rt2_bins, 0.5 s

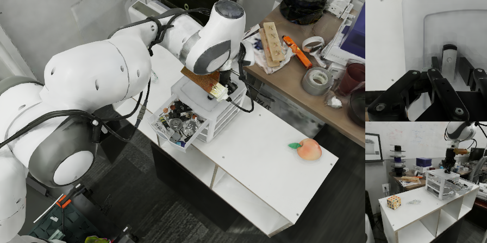R 694 -36 486, 0 1 -100, 2 100 1, 35. Camera 215 -326 1333, 35 31 -89, 67 -75 0

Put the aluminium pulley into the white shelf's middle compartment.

0 128 128 128 128 128 128 140
